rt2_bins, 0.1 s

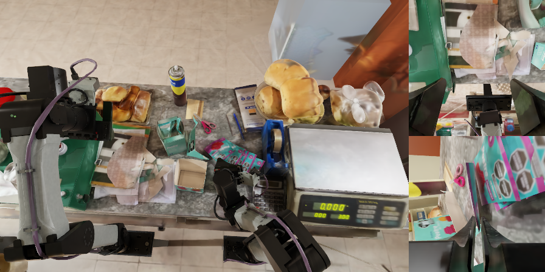R 302 -106 53, 90 -8 -42, -43 -27 -86, 8. L 278 269 311, 47 -1 -88, -3 -100 -1, 87. Camera 7 -45 894, 43 1 -90, 5 -100 1

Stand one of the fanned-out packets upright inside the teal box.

0 127 127 137 124 132 129 255 128 128 128 128 128 128 0
